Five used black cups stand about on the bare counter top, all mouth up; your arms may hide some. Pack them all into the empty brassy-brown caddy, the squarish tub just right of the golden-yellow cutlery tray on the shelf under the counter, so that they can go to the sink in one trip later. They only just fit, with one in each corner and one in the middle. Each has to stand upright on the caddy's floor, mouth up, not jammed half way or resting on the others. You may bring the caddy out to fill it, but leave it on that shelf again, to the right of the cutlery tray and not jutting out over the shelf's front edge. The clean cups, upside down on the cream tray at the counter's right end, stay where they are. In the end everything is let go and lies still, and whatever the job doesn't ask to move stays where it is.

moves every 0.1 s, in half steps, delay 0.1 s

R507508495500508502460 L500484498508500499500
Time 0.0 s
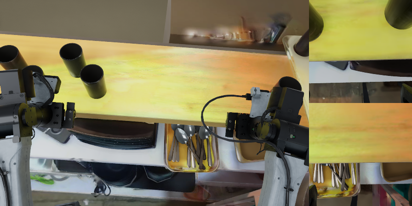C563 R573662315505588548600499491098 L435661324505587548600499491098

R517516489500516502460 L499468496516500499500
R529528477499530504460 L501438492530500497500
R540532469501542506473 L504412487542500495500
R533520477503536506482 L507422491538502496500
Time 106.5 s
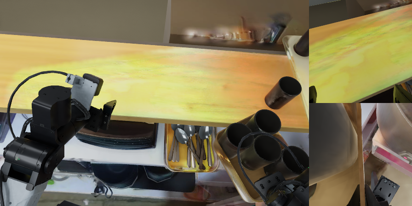C563 R584662268537588530544512411004 L469642327537552577590500457083

R497482517515494494497
R497482517515496496497
R499482516515496496497
R499482516515496496497
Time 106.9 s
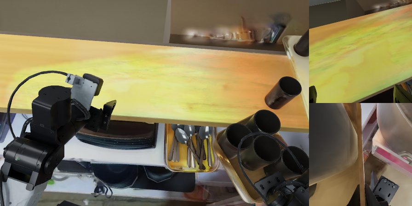C563 R583662268537588530545512412004 L469642327537552577590500457083

R499482516515496494497
R499482516515496494497
R499482516515496494497
R501482516515498494497
R499482516515496494497
R499482516515498494497
R499482516515498494497
R501500504515504494497
R501520492515510494497
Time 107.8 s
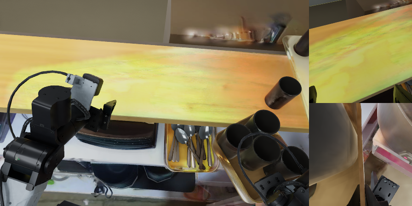C563 R583663268536588531545512412004 L469642327537552577590500457083

R503542483515516492497
R508550487515516490497
R512536498516510485497
R516538510516510485497
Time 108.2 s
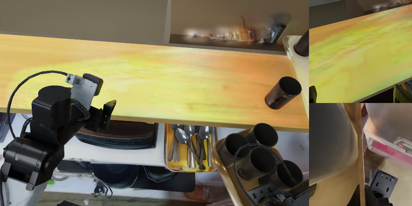C563 R581674261537590524535511407004 L469642327537552577590500457083

R521544517518512483497
R523538517518514483497
R523540517518520483497
R527542520517524481497
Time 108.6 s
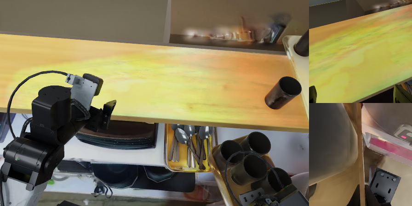C563 R580686260537590522530511405004 L469642327537552577590500457083

R528534524517522481497
R528538522518526483497
R532540523521532480497
R534534523521532480497
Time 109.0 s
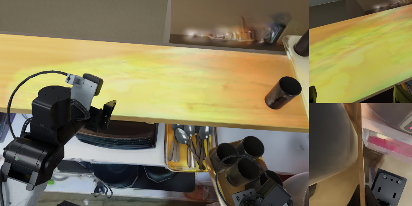C563 R580697261538590519526509404004 L469642327537552577590500457083

R533538527521532482497
R533546527520536483497
R535536529521532482497
R546520549523534482497
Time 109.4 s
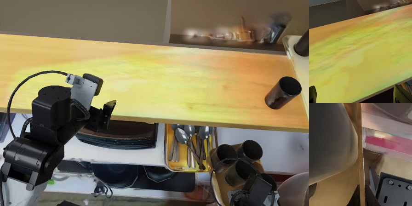C563 R580710262540590514518507402004 L469642327537552577590500457083

R564504571525540480497
R567494574525536478497
R571490588523532478497
R573478592525530478497
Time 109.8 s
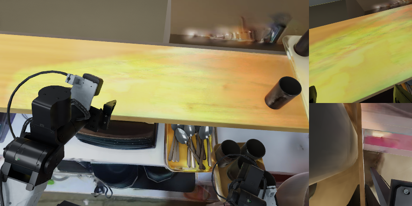C563 R584716267541591507506505400004 L469642327537552577590500457083

R573472590525526478497
R572470596523522478497
R576470597520516474497
R585472602519514469497
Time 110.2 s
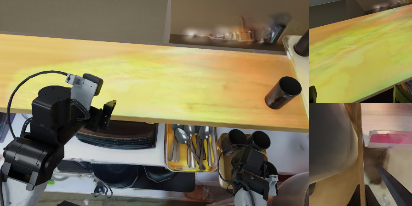C563 R588719278539592505496507400004 L469642327537552577590500457083

R581484601518512471497
R569494588518510475497
R559484578523508476497
R551484567525506476497
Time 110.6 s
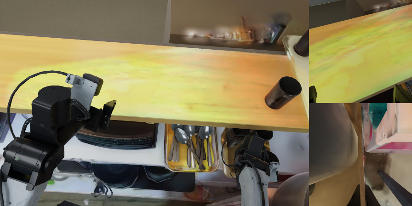C563 R595725287542591501494503400004 L469642327537552577590500457083

R545486556523506478497
R539486544519506481497
R536492535518506483497
R531496529516506483497
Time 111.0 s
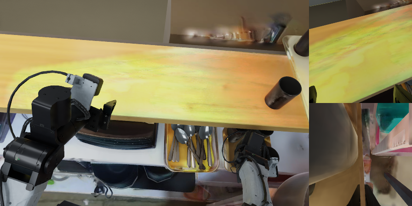C563 R598728292543590504494508400004 L469642327537552577590500457083

R528498526514506484497
R526496522512506486497
R525496514510506486497
R522500511508506489497
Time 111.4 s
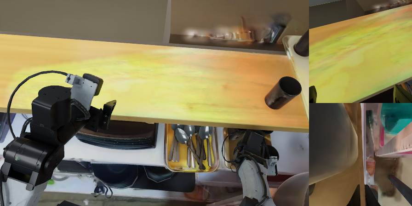C563 R599730295545589507493511401004 L469642327537552577590500457083

R520502509508504489497
R520504509506504489497
R517504505505504491497
R515500504503504493497
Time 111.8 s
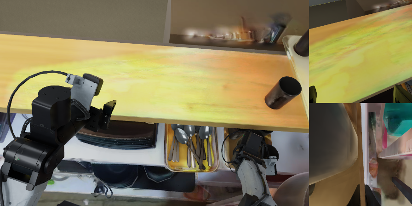C563 R600731296547588508493513401004 L469642327537552577590500457083

R511500502503504495497
R508498501503504495497
R506498501
R506498501
